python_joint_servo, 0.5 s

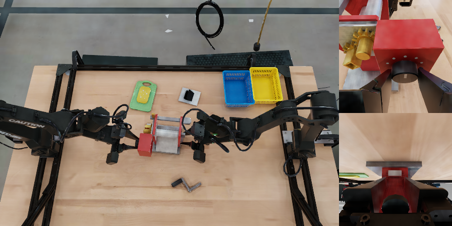R joints -5 103 34 33 1 2, 39 -42 42, 9 81 -58, -99 11 0, 32. L joints 5 68 23 9 9 7, -1 128 107, -9 -81 -58, -99 10 1, 28. Camera -297 2 1028, 41 1 -91, 1 -100 -1
right.servo_j([-0.083, 1.799, 0.598, 0.580, 0.017, 0.029])
right.gripper.move(0.032)
left.servo_j([0.096, 1.184, 0.409, 0.153, 0.165, 0.116])
left.gripper.move(0.028)

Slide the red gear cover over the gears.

left.servo_j([0.113, 1.186, 0.412, 0.149, 0.179, 0.133])
left.gripper.move(0.000)
